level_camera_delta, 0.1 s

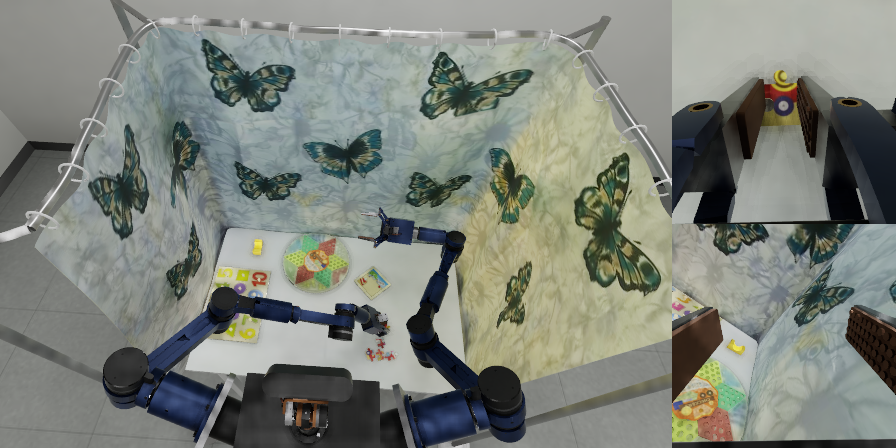R 102 1065 728, -99 1 17, 12 -66 74, 75. L 207 1371 478, 49 86 13, 23 1 -97, 21. Camera 1390, 1 82 57, 100 -2 0

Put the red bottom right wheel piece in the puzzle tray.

R498501498500500500501 L499491505500498500497
